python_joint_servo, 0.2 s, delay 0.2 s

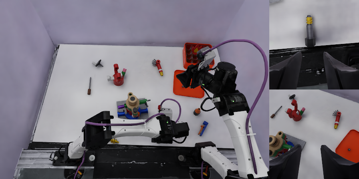R joints 7 55 65 -31 -26 0, 283 -192 339, 78 54 -31, 52 -84 -15, 34. L joints -82 122 100 -60 -20 -76, 86 -119 70, 36 -7 -93, -9 -100 4, 39. Camera -166 15 965, 51 0 -86, 0 -100 0
right.servo_j([0.118, 0.953, 1.141, -0.540, -0.455, 0.008])
right.gripper.move(0.034)
left.servo_j([-1.429, 2.123, 1.740, -1.047, -0.346, -1.329])
left.gripper.move(0.039)

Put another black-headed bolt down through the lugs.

right.servo_j([0.115, 0.962, 1.156, -0.555, -0.449, 0.007])
left.servo_j([-1.457, 2.186, 1.798, -1.112, -0.413, -1.345])
